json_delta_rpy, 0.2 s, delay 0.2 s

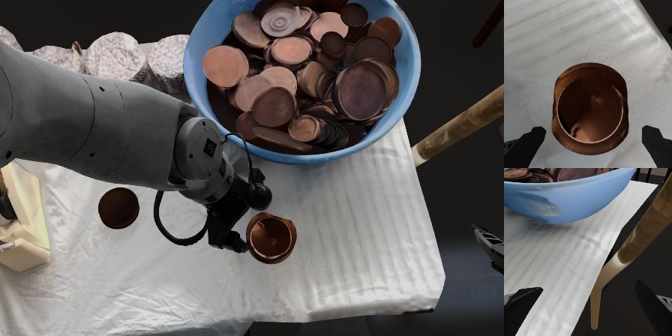R 251 -400 161, 73 32 -60, 39 -92 -2, 82. L 306 -39 80, -18 -38 -91, -91 42 0, 81. Camera 98 -4 812, 39 -5 -92, -13 -99 0

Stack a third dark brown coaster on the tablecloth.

{"left": {"position": {"x": -0.9, "y": -1.8, "z": 0.4}, "rotation": {"roll": 0.0, "pitch": 0.0, "yaw": -0.7}, "grip": 1.00}}
